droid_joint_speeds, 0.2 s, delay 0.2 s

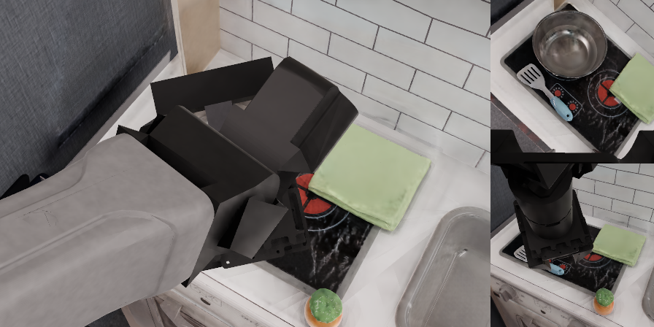R joints -9 79 50 -36 -19 -49, 288 -24 86, 44 25 -86, 66 -74 12, 43. Camera 81 -143 610, 45 27 -85, 52 -85 0

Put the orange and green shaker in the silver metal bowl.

[-0.39, -0.15, -0.16, 0.11, -0.12, 0.13, 0.30]
